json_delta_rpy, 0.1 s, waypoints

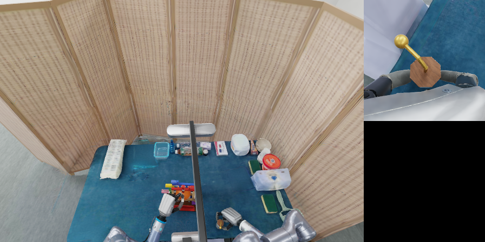R 210 -216 39, -29 60 -75, 90 44 1, 36, tips -12 97 121, -23 133 135, -28 81 85, -45 83 78, -63 85 72. L 303 2 193, 29 -90 -33, 66 -6 75, 13, tips -6 95 114, 14 114 144, 16 84 79, 34 90 74, 51 88 66. Camera -97 30 1247, 69 -3 -72, -4 -100 0

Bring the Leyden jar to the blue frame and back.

{"right": {"position": {"x": -0.6, "y": 1.2, "z": 0.0}, "rotation": {"roll": 0.1, "pitch": 0.0, "yaw": -0.3}, "grip": 0.54, "thumb": {"thumb_x": -1.4, "thumb_y": -3.9, "thumb_z": 5.0}, "index": {"index_x": 0.1, "index_y": 4.4, "index_z": 0.3}, "little": {"little_x": 0.0, "little_y": 0.0, "little_z": 0.1}}, "left": {"position": {"x": -0.3, "y": 0.2, "z": -0.1}, "rotation": {"roll": 0.1, "pitch": -0.1, "yaw": 0.0}, "grip": 0.00, "thumb": {"thumb_x": 0.1, "thumb_y": -0.2, "thumb_z": 0.6}, "index": {"index_x": 0.0, "index_y": -0.5, "index_z": -0.2}}}
